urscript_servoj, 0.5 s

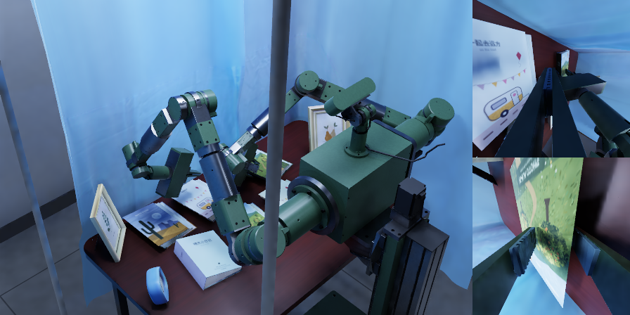R joints -158 -121 148 -66 -66 -102 71, 478 -90 30, 16 -66 -74, -17 72 -68, 46. L joints -42 102 -87 99 -87 62 50, 516 137 119, 12 -82 -56, 8 -55 83, 0. Camera -753 1144 1496, 57 -53 -63, -68 -73 0
servoj([-2.7642, -2.1118, 2.5752, -1.1573, -1.1484, -1.7749, 1.2328]) # right
rq_move(117) # right
servoj([-0.7334, 1.7765, -1.5264, 1.7227, -1.5207, 1.0858, 0.8764]) # left
rq_move(255) # left

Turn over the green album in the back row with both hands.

servoj([-2.7623, -2.1187, 2.5620, -1.1554, -1.1462, -1.7756, 1.2315]) # right
rq_move(255) # right
